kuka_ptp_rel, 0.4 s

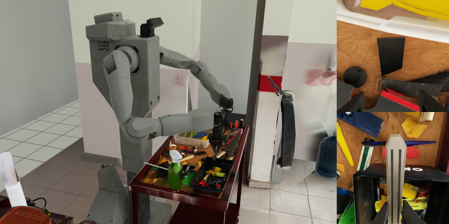R joints -36 -39 48 93 37 -37 91, 568 -174 132, -1 8 -100, 100 2 -1, 15. L joints 63 45 -89 -92 -24 -32 73, 534 166 95, -12 -2 -99, -16 99 0, 55. Torso joints -136. Base. Head 0 58. Camera 814 -1665 903, -31 89 -34, 94 33 0

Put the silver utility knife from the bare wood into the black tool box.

R: PTP_REL {A1 -1.63, A2 -4.45, A3 0.68, A4 -1.14, A5 -3.37, A6 2.57, A7 -1.72}
R: GRIP(0.0)
L: PTP_REL {A1 -0.30, A2 -0.19, A3 -0.04, A4 0.39, A5 -0.51, A6 0.00, A7 -0.47}
L: GRIP(55.8)
